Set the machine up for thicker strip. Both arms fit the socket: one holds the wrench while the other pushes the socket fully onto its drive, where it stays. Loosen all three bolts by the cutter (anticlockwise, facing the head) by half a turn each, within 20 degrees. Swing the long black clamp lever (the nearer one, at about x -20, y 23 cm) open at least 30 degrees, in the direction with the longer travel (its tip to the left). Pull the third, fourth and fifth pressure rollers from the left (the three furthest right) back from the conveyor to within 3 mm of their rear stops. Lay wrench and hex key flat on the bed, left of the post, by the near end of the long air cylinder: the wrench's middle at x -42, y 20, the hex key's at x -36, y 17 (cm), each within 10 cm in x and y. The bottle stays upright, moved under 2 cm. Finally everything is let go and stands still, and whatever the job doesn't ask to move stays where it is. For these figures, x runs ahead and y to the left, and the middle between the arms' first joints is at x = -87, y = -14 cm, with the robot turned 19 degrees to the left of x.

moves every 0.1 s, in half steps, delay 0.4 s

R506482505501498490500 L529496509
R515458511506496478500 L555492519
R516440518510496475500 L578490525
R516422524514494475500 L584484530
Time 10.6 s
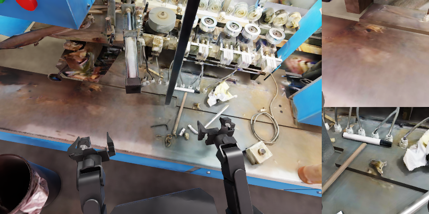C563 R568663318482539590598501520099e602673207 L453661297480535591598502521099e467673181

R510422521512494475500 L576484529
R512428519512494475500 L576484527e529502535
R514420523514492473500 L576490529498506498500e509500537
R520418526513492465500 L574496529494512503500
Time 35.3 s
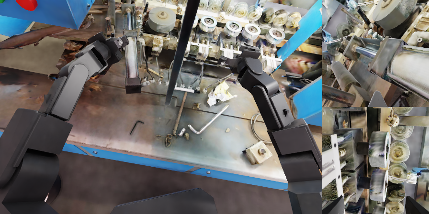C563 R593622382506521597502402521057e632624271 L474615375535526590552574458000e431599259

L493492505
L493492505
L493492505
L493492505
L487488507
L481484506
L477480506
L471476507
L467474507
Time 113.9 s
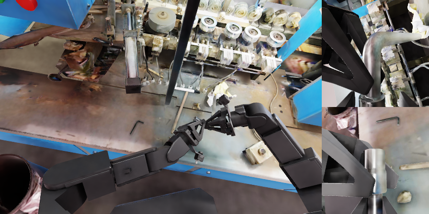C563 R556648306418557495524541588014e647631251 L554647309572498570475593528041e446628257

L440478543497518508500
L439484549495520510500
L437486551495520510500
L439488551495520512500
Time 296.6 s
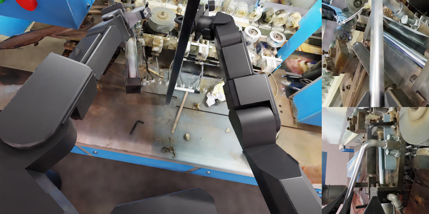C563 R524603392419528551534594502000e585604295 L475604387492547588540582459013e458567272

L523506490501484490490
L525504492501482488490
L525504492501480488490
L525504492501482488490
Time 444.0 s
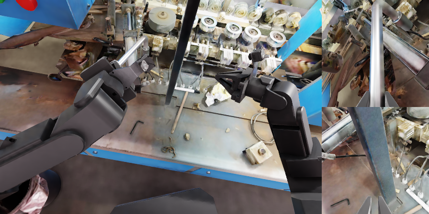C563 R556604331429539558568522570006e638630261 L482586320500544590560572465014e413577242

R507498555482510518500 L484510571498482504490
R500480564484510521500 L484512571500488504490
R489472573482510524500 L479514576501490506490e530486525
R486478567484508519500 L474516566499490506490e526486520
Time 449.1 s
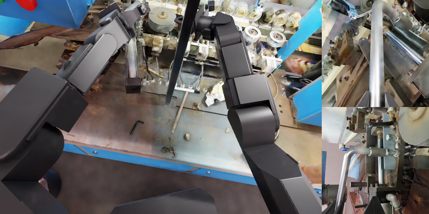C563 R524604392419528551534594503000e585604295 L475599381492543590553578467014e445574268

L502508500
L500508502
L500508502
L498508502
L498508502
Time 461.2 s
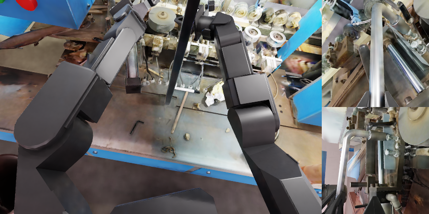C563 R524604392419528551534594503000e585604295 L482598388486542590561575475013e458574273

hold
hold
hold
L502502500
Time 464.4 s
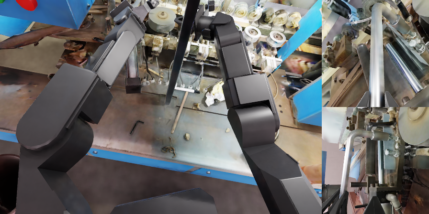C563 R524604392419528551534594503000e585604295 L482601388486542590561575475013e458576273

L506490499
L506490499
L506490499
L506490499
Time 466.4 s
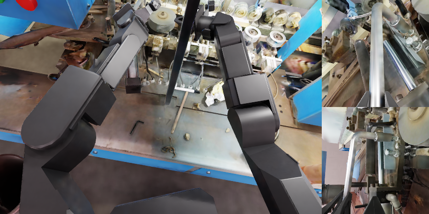C563 R524604392419528551534594503000e585604295 L483602387481542589563574478013e459577274

L520498498501480484490
L520500500499484486490
L516500501499484486490
L518500500500480482490
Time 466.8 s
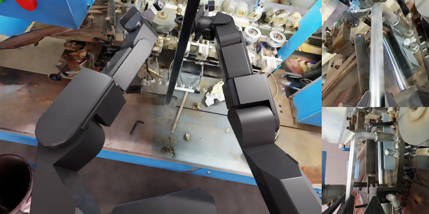C563 R524604392419528551534594503000e585604295 L486603386473542587569571487013e464579275

L516498501499486486490
L512498501499488486490
L514496501500486482490
L514494501499488486490
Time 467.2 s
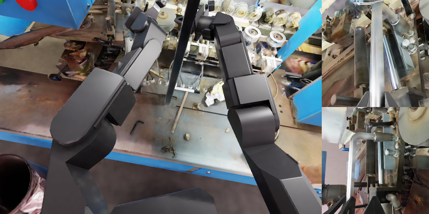C563 R524604392419528551534594503000e585604295 L488603385466544583576565497013e469580276

L512492503499492490490
L508492501499496494490
L508492501
L508492501
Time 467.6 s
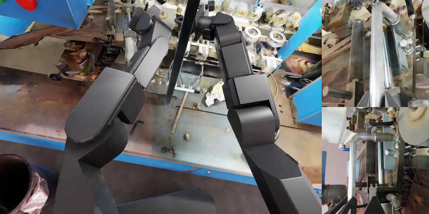C563 R524604392419528551534594503000e585604295 L490604385462547580581558504013e475580277

L506492501
L506492501
L508492501
L506492501
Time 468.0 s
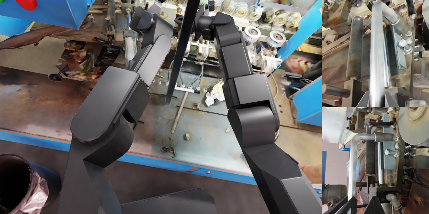C563 R524604392419528551534594503000e585604295 L490604385461549578582557505013e477579277

L506494501
L506494501
L506494501
L504494502
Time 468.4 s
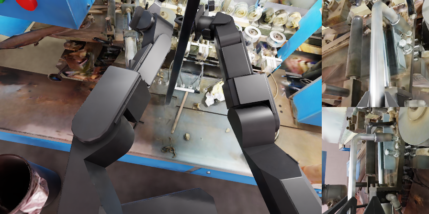C563 R524604392419528551534594503000e585604295 L490604385461549578583556506013e478579277

L500494502502504500490
L498494502502506502490
L492494501502506502490
L492494501502508502490
L492494501502508502490
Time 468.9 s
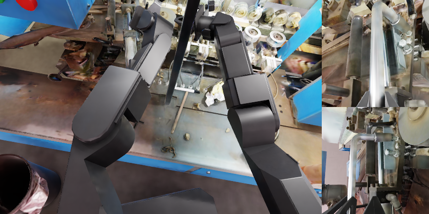C563 R524604392419528551534594503000e585604295 L490604385461550578583556506013e478579277

L492496501502506504490
L492496503502506504490
L494494503502504504490
L492490503501504506490
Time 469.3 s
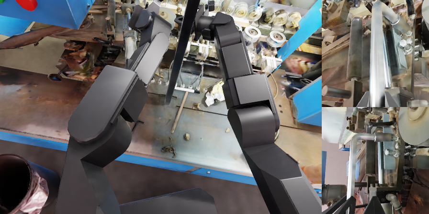C563 R524604392419528551534594503000e585604295 L489603386463550579583556503013e476579277

L494484503501502508490
L494478503501502508490
L498476504499500508490
L502478504499500510490
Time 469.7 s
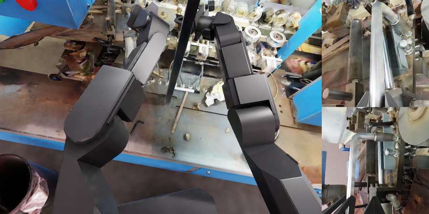C563 R524604392419528551534594503000e585604295 L489603386465550579582557501013e475578277

L504480502499500510490
L500482502499500510490
L490488503501498506490
L486492503502498504490
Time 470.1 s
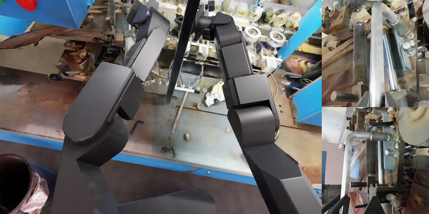C563 R524604392419528551534594503000e585604295 L489600386464550579580560499013e475576277

L488498503
L490500503
L488498503
L492498501
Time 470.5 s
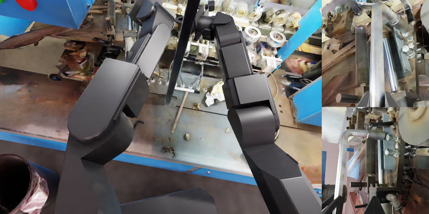C563 R524604392419528551534594503000e585604295 L491597386464550579579562498013e478574277

L494498501
L494498501
L494498499
L496498500
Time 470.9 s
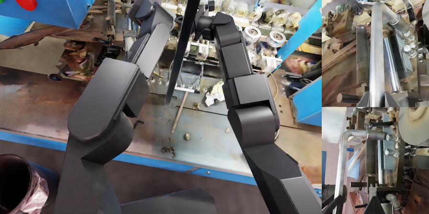C563 R524604392419528551534594503000e585604295 L490597386463550579579562498013e478574277

L496500500
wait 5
L492498501500508504490
L488498501499518508490
L480496500499522508490
L480496500499520508490
L488498499499522508490
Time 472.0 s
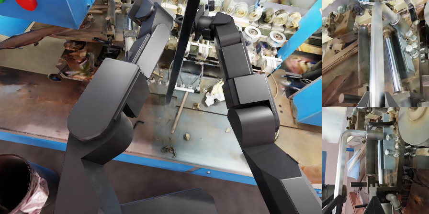C563 R524604392419528551534594503000e585604295 L490597387463549579577563497013e477574277

L498496498499524508490
L496492498499524508490
L490490499499522508490
L486488501499522508490
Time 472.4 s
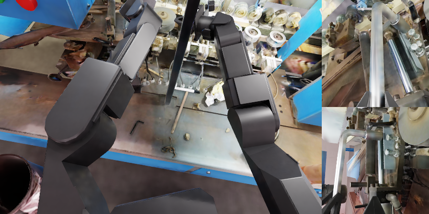C563 R524604392419528551534594503000e585604295 L485597387471547583572568487013e468574275

L484488501501520508490
L484490501501520508490
L484492499499520508490
L484492499497520508490
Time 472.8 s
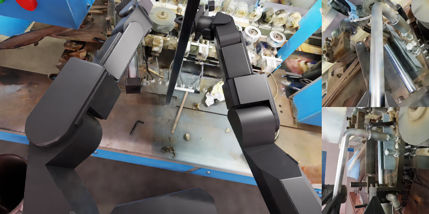C563 R524604392419528551534594503000e585604295 L485597387483547587564572474013e462573274

L482490500499520506490
L478492502500516504490
L470498503499510506490
L469506505500506504490
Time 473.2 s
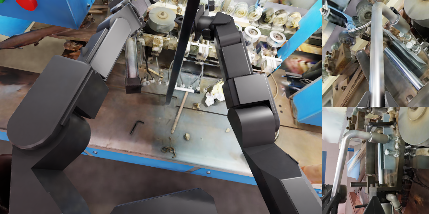C563 R524604392419528551534594503000e585604295 L483596387495547588554576463013e458570272

L477512506498504502490
L482516504498502500490
L488516505498500500490
L496516504
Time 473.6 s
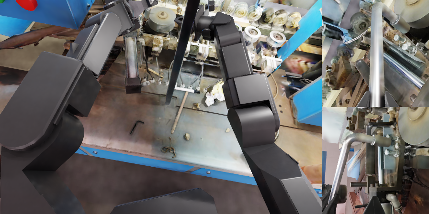C563 R524604392419528551534594503000e585604295 L482596387505547588544578456013e456568271

L496520504498502500490
L498524504
L500526504498502500490
L502522502
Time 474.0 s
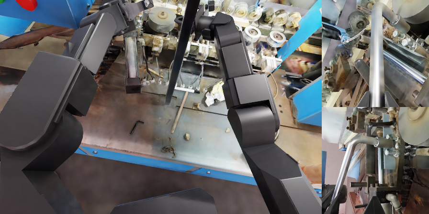C563 R524604392419528551534594503000e585604295 L480597388507547588542579454013e456568271

L504516500
L508510501
L508510501
L508510501
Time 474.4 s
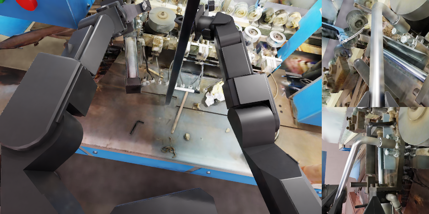C563 R524604392419528551534594503000e585604295 L478600388508547588540579454013e456568272

L508510501
L508508501
L508504501
L506498501
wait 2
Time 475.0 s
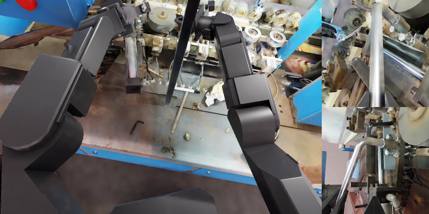C563 R524604392419528551534594503000e585604295 L478601388507548587540579453013e456569272

hold
hold
hold
L498504500
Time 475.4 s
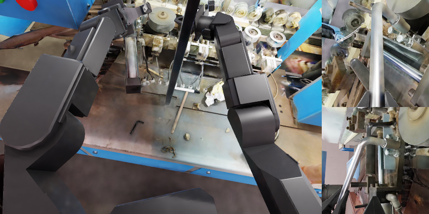C563 R524604392419528551534594503000e585604295 L479601388508548587540579453013e457569272

L494510501
L490512501
L486514501
L486512501
L486510501
L484510501
L482510500
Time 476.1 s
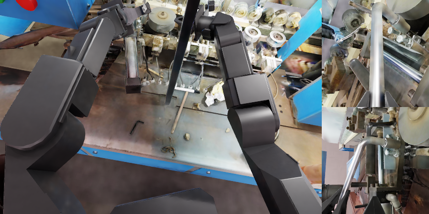C563 R524604392419528551534594503000e585604295 L479602388508548588540579453013e457570272

L484510499
L482510498
L482510498
L480508498
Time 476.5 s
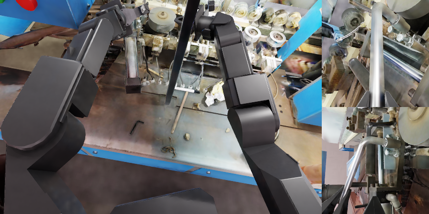C563 R524604392419528551534594503000e585604295 L478603389509547588541578453013e457570272

L478510500
L476510500
L476510500
L482510500
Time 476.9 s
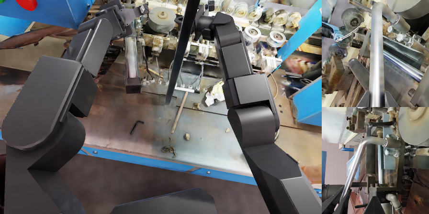C563 R524604392419528551534594503000e585604295 L478603389510547588541578453013e457570272

L484508499
L484508499
L488508499
L490508499
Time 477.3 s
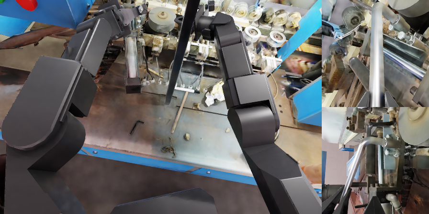C563 R524604392419528551534594503000e585604295 L477603389510547588541578453013e457570272

L490506499
L492504499
L492502499
L492502499
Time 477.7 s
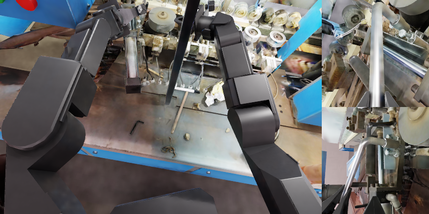C563 R524604392419528551534594503000e585604295 L476603389509547588541578453013e457570272

L492502499
L492502499
L492502499
L492502499
L494502499
L496502500
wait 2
L498502500
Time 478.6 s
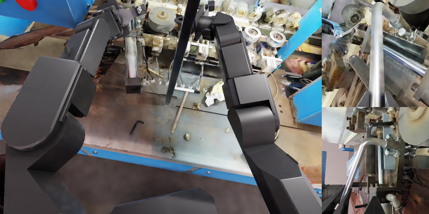C563 R524604392419528551534594503000e585604295 L475604389509547588541579453013e456570272

hold
L496502500
L496502500
L494502497
L494502497
L496502500
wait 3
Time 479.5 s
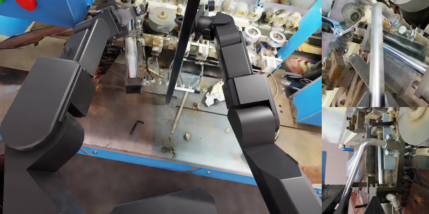C563 R524604392419528551534594503000e585604295 L474604389508548588541579453013e456570272

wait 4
L502504496502496498490
L507508495502494498490
L513506489502492498490
L517506487502488498490
L519502488502490496490
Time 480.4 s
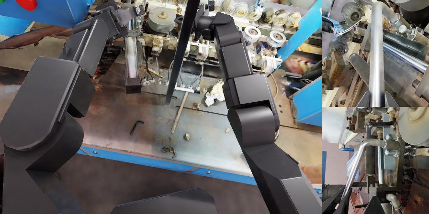C563 R524604392419528551534594503000e585604295 L474604389508547588540579454013e456571272

L523502488501490494490
L527502488501488494490
L527502488502488496490
L523502492500494496490
